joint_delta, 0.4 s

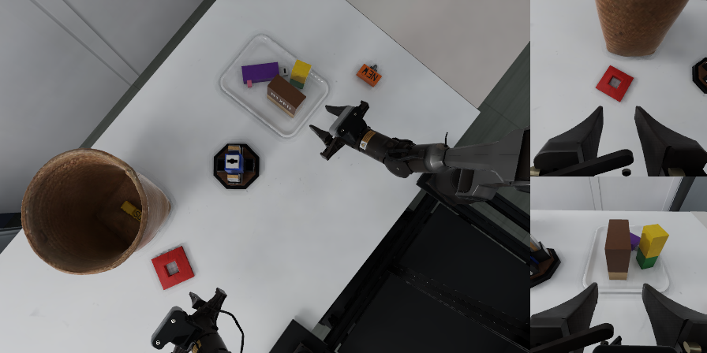R joints 31 94 -24 36 -36 -14, 355 -206 92, 84 2 -55, 2 -100 -1, 58. L joints 5 73 -44 -7 30 6, 323 323 173, 57 3 -82, 4 -100 -1, 42. Camera 335 44 938, 5 -6 -100, -77 -64 0

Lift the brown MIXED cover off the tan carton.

R491519445515501474499 L500500500500500500501
